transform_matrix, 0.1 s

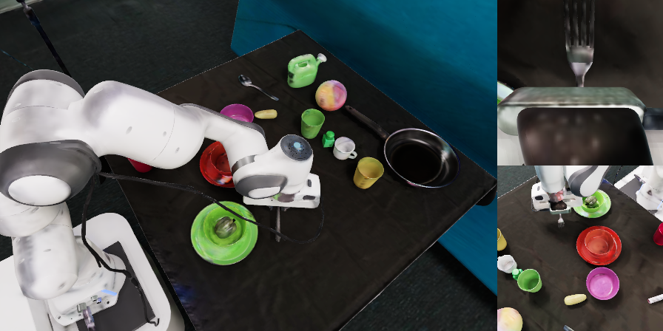R 515 -175 55, -4 1 -100, 80 -60 -4, 16. Camera 230 -435 860, 31 44 -84, 82 -57 0
matrix: 0.604 0.796 -0.041 0.515 0.797 -0.604 0.011 -0.175 -0.016 -0.040 -0.999 0.055; gripper: 0.016

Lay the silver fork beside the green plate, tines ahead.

matrix: 0.739 0.674 -0.015 0.486 0.674 -0.738 0.046 -0.190 0.020 -0.044 -0.999 0.058; gripper: 0.000
